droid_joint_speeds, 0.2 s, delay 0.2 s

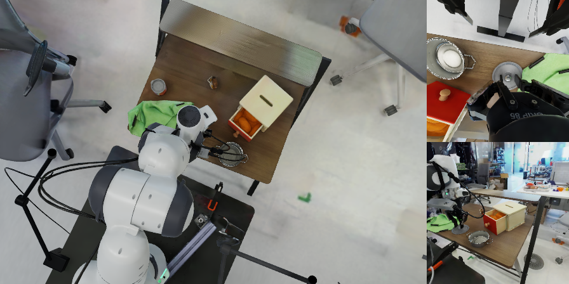R joints 7 37 0 -130 -2 168 -7, 504 67 31, -1 0 -100, -26 97 0, 37. Camera 350 -88 1388, 11 5 -99, 44 -90 0

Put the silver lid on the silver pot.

[0.00, 0.00, 0.00, 0.00, 0.00, 0.00, 0.00, 0.56]
